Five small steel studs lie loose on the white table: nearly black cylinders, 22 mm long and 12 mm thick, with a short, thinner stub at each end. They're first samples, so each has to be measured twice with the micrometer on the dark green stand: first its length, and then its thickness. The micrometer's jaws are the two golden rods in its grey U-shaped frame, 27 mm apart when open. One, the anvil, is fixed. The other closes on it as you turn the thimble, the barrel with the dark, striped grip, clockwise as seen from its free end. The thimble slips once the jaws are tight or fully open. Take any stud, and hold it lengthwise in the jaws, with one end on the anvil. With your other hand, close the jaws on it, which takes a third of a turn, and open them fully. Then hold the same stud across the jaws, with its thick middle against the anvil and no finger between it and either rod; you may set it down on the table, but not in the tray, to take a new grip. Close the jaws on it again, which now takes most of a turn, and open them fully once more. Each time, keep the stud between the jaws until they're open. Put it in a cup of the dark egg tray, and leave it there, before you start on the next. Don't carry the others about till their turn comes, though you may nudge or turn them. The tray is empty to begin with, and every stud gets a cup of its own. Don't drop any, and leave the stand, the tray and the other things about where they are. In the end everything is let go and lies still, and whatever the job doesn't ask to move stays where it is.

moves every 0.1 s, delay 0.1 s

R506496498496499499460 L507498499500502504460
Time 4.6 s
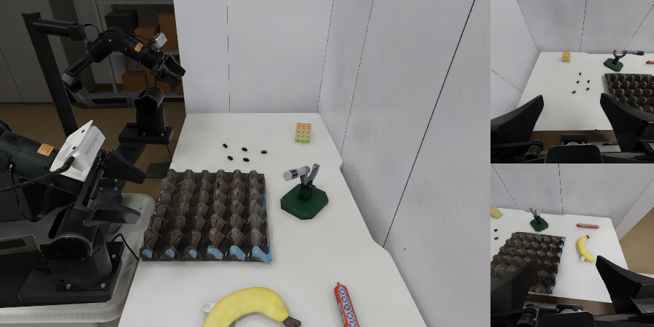C534 R456586354583555513516500401100 L450585505584555501503497400100

R513492496491498497460 L513495497501503508460
R531483492479494493460 L534493493502507517460
R546474488468491490477 L552491488503510522463
R559470488458487487489 L568501482504513525476
R565468490453484486500 L575512477504513526491
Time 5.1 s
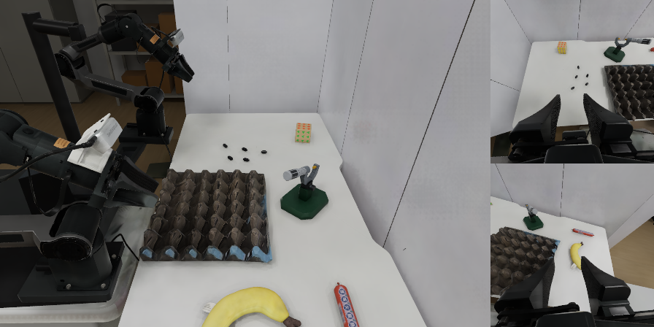C534 R465583352584553508523477405044 L461584503569572497496500400035

R568471496451480486500 L574528472504513525500
R569474501450478487500 L571539471505513524500
R568480510451476487500 L563551470505512522500
R567486517451473487500 L557558469505512521500
R564494526453470488500 L547567469505511519500
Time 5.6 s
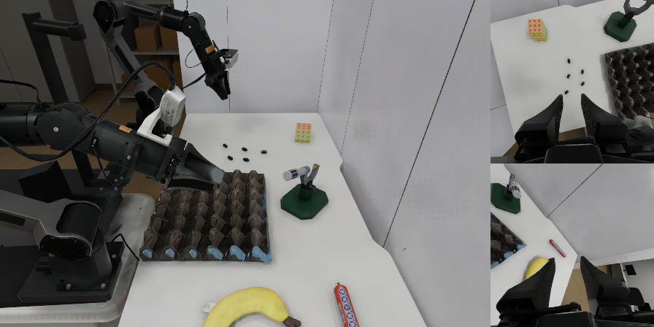C534 R492576352590543500538422450043 L489600492535594494478501402031

R562500532453468488500 L540571469505511518500
R556509537456466487500 L529571472504510516500
R552516541459465487500 L522567475504509514500
R544524547462463486500 L514556480503507511500
R538529549465462485500 L509547484503506509500
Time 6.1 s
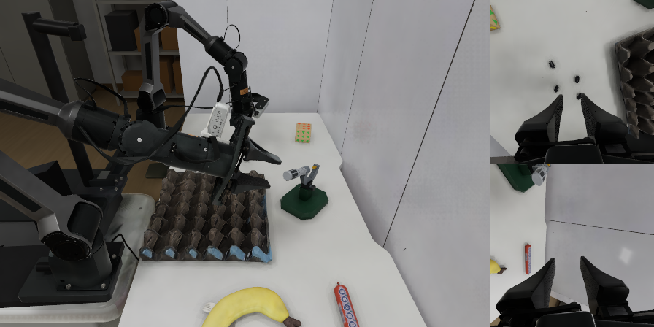C534 R515582366590538519534409523043 L502629481508600497465500406031

R528534551469461483500 L505532489502504506500
R521539553473460483500 L503522492501503503500
R511539551478462483500 L503511495
R504537547483465483500 L503505496
R498531539489471485500 L502501497
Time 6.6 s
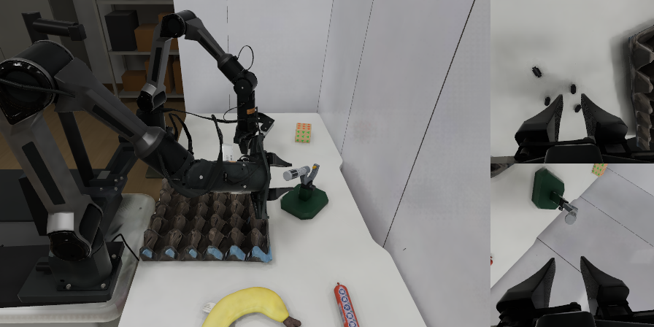C534 R524600387577536552492425565043 L503640478500600499462500408031

R495525531493475487500 L501501497
R496516521496483490500 L501501497
R497510514498488493500 L501501498
R499504507500494495500
R501500503501497497500
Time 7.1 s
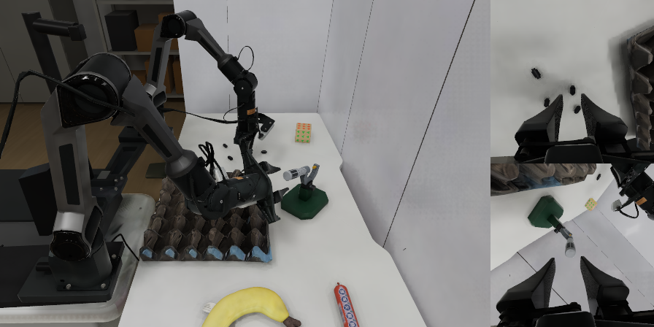C534 R521610397565533569464433565043 L503640477501600499461500408031

R502498501
R502499500
R502499499
R502499499
R502499499
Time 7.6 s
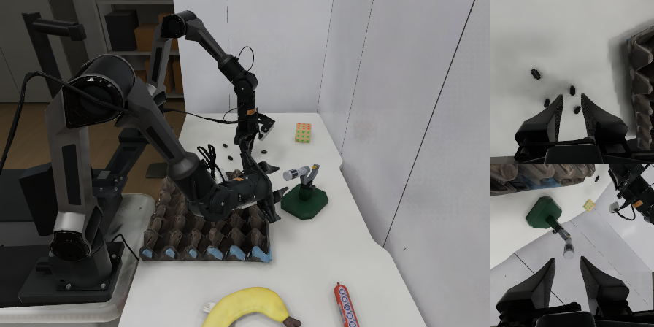C534 R521610398564531570462433564043 L503640477501600499461500408031

hold
hold
hold
hold
R505501506 L499508499500502501500
R509501511501500501500 L498517499500503501500
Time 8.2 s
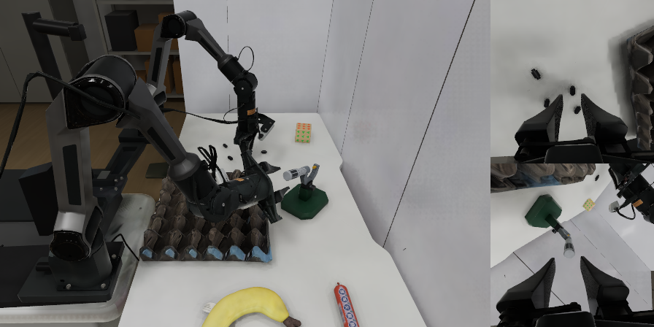C534 R522610398564531570461434564043 L503641477501600499461500408031

R515503518 L497522499
R518506521502502502500 L496524500
R518509519502502503500 L495520501
R516509515501502503500 L495515501
R511507510500502503500 L496508501
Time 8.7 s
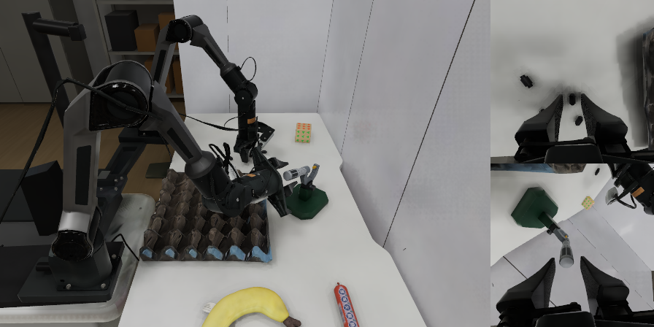C534 R528611405563529572460432562043 L504648477501600499458500409031

R508506507500502502500 L496505501
R504505504500502502500 L495503501
R502504501500502502500 L495502501
R501502500 L495502501
R501502500 L495502502
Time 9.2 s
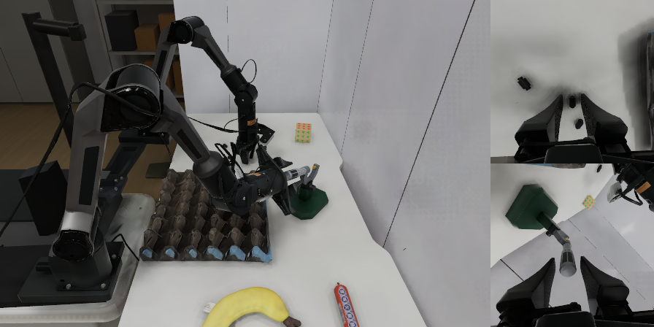C534 R530612407564529572461432562043 L504649476501600499458500409031

R501502500 L496502501
R501502500 L498501501
hold
hold
hold
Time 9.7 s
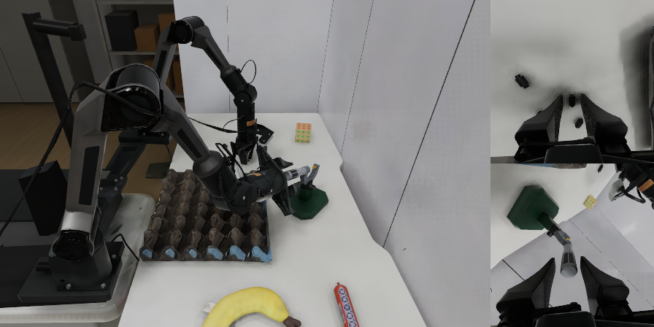C534 R531613407564530571462432563043 L503650477500600499458499409031

hold
hold
L500500500501500501474
L500500500501500501474
L500500500500500501487
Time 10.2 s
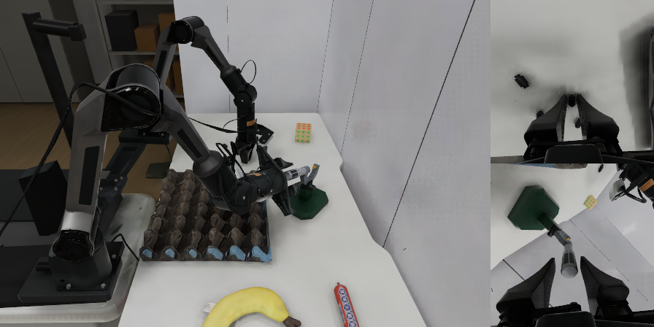C534 R531613407564530571463432563043 L503650477500600499458500409015

L500500500500500500495
L501490499500499500495
L502481499499497500494
L510464490493485498490
L520450481487473496490
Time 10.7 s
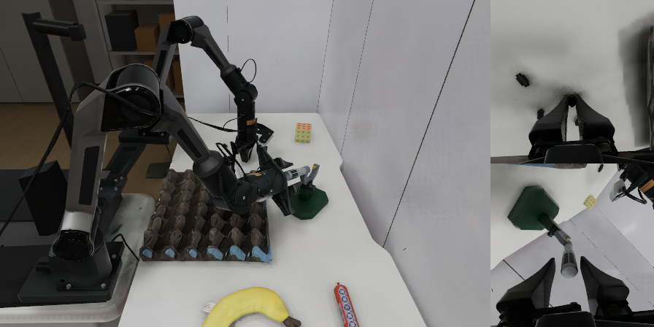C534 R531613407564530571463432563043 L503648477499600499459499409011

L531445469482463496490
L536446462479459498490
L539451458478458501490
L540454456477458503490
L541459453477459506490
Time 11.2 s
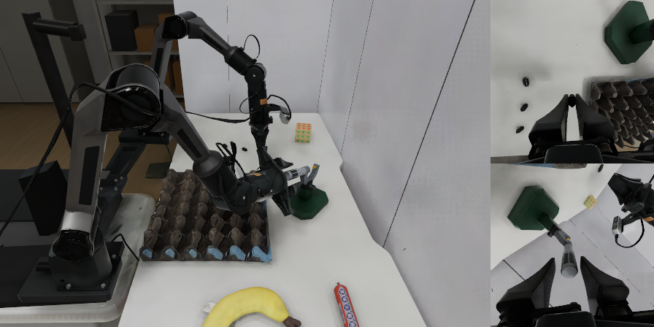C534 R531613407564530571463432563043 L516629464509597478506478403011

L541465452476460508490
L541469449476462510490
L541471447475464511490
L538477449477469512490
L535481452478472511490
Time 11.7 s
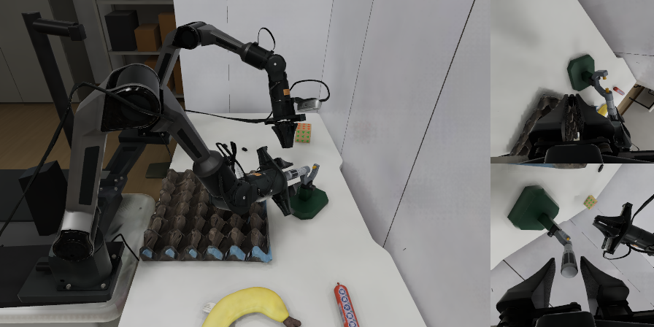C534 R531613407564530571463432563043 L534617444516589457556455431011

L528489458485481508490
L523495463490489506490
L514499473495495503490
L507501481497498502490
L503498490
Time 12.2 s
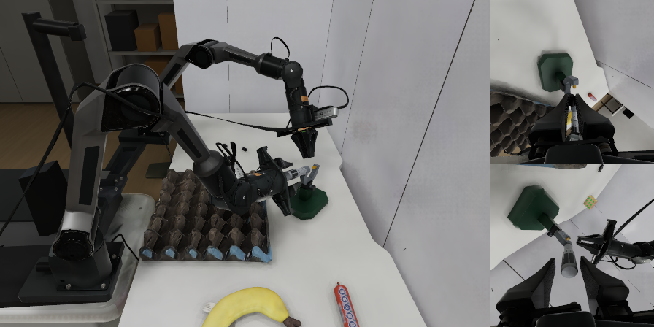C534 R531613407564530571463432563043 L545617430519583447574453452011

L501495495
L500493497
L500493498
L500493498
L500493498
L500494498
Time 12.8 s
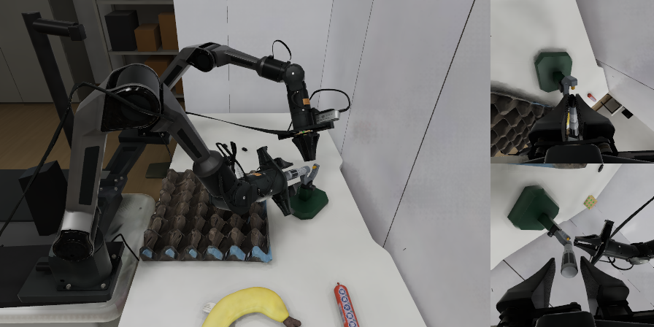C534 R531613407564530571463432563043 L546618428519583447574453453011

L500495498
L500496499
L500497499
L500497500
L500497500
L500498500
L500498500
hold
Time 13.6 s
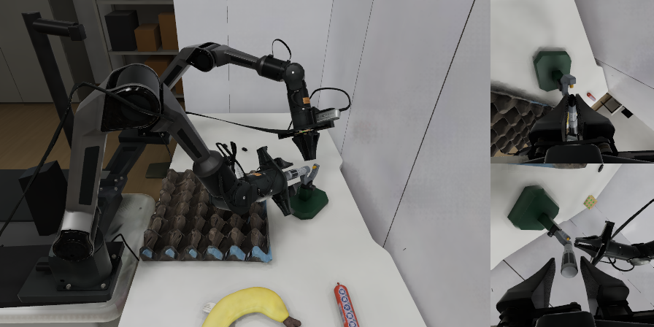C534 R531613407564530571463432563043 L546617428519582447574452453011

hold
hold
hold
hold
R499500501500500500475 L500504497
R498500501500500500475 L500507494
